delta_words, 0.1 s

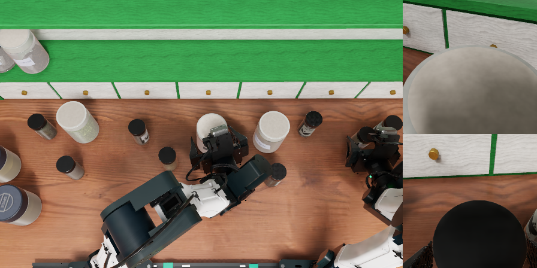R 429 850 309, -4 43 90, 100 -1 5, 71. L 25 824 311, -29 29 91, 95 -3 31, 102. Camera 906, 0 93 36, 100 0 0

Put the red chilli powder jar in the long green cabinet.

R right 3 down 6 away 1 tipnear 1 cw 2 tipleft 1 open 1 L down 15 away 5 tipnear 3 cw 1 tipleft 2 open 1
